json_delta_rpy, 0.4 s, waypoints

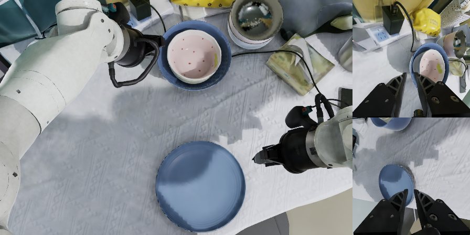R 213 -181 111, 17 48 -86, -19 -84 -51, 17. L 517 -47 113, 7 -47 -88, -31 -85 43, 18. Camera 169 25 965, 22 -9 -97, -36 -93 0

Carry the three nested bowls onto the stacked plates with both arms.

{"right": {"position": {"x": 125.2, "y": -65.7, "z": -29.4}, "rotation": {"roll": -2.1, "pitch": 5.9, "yaw": -10.3}, "grip": 0.22}, "left": {"position": {"x": 0.0, "y": 0.0, "z": -0.4}, "grip": 0.22}}
